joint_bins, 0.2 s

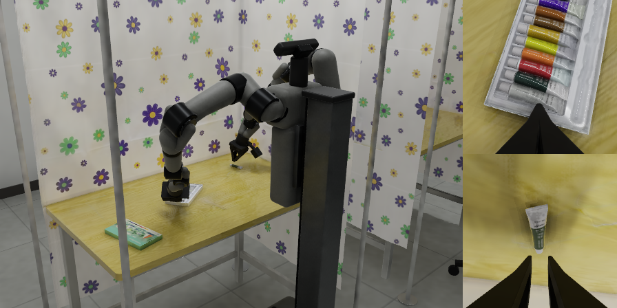R joints -75 16 -116 -51 -61 -20 -1, 513 -162 44, 34 11 -93, -30 95 0, 15. L joints -29 80 -71 -110 46 1 -4, 346 260 25, 51 -40 -76, -62 -78 -2, 0. Camera -1088 1146 823, 73 -59 -34, -63 -78 0

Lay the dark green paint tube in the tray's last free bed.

129 128 128 128 128 128 128 46 128 128 128 128 128 128 128 0
